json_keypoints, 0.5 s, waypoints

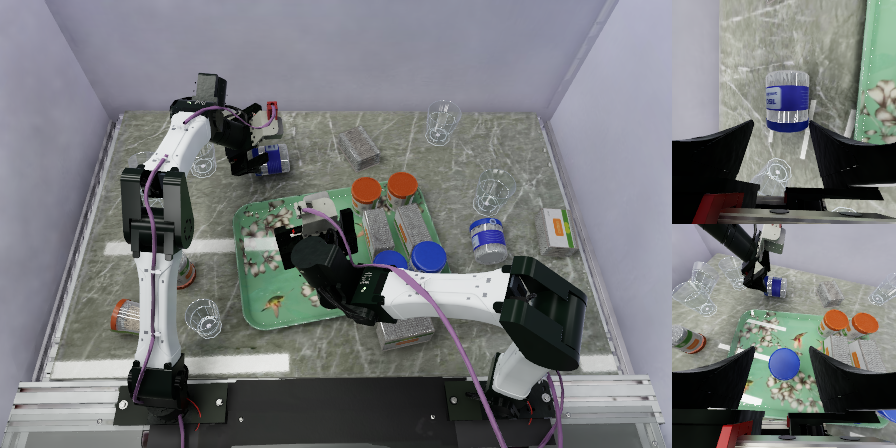R 281 47 170, 93 25 -26, 27 -96 5, 86. L 554 183 69, 31 -61 -73, -95 -15 -27, 86. Camera -180 23 962, 51 -2 -86, -2 -100 2
{"right": {"points": [168.8, 17.4, 201.9, 266.2, 98.3, 167.6, 295.0, -3.5, 172.7]}, "left": {"points": [517.6, 255.7, 156.2, 504.1, 174.7, 54.0, 604.7, 190.5, 83.1]}}

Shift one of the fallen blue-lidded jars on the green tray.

{"right": {"points": [195.3, -1.0, 222.7, 248.5, 91.6, 146.5, 306.1, 2.4, 152.3]}, "left": {"points": [523.2, 259.1, 126.0, 506.1, 179.8, 22.8, 608.1, 195.2, 48.9]}}
